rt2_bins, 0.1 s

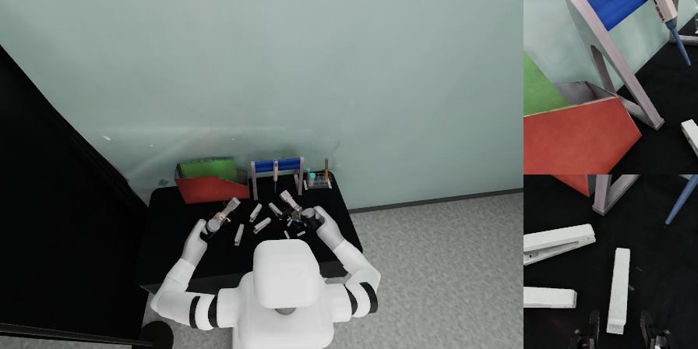R 517 -88 76, 56 42 -71, 60 -80 0, 44. L 565 190 122, 81 -36 -47, -56 -70 -44, 45. Camera -119 52 1247, 62 -3 -79, -7 -100 -2

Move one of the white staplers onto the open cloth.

0 129 130 126 127 128 125 92 128 128 128 128 128 128 93
